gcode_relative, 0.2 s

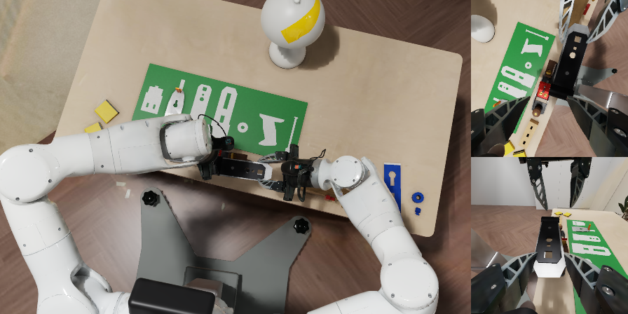R 391 -108 172, -5 85 -53, 100 6 2, 50. L 405 30 211, 12 -15 -98, -94 -33 -6, 65. Camera 163 -93 1413, 20 5 -98, 20 -98 -1

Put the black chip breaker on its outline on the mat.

T1 G91 G1 X-1.0 Y-2.1 Z-2.3 A0.7 B0.2 C0.1 S38.2
T2 G91 G1 X-5.5 Y-5.8 Z1.3 A-0.4 B0.5 C-3.5 S66.3
